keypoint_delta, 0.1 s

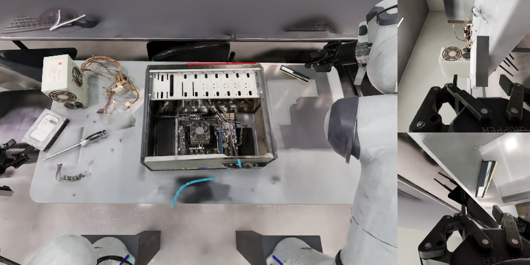R 461 699 555, -55 75 37, -53 3 -85, 56. L -650 776 222, 71 -3 71, 4 100 0, 81. Camera 797, 1 94 33, 100 -1 0

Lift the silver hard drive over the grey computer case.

R497489486494503490501499496 L515502511497503499504512500
